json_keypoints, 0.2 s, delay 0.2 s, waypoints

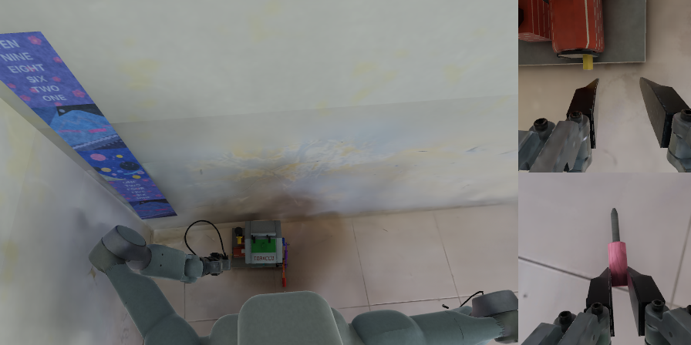R 5 -429 68, 5 47 -88, 91 34 23, 13. L 325 173 74, 21 -36 -91, -97 5 -24, 32. Camera 64 36 1572, 41 -3 -91, -8 -100 -1
{"right": {"points": [-1.1, -485.3, 174.0, -10.5, -434.8, 64.3, 19.8, -423.4, 72.0]}, "left": {"points": [300.1, 216.2, 182.9, 300.0, 174.6, 67.4, 350.1, 172.2, 79.7]}}

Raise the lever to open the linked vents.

{"right": {"points": [13.8, -469.9, 174.5, 16.2, -413.9, 67.9, 34.5, -407.8, 73.4]}, "left": {"points": [293.4, 209.3, 185.1, 291.4, 166.1, 70.2, 342.3, 166.8, 80.9]}}
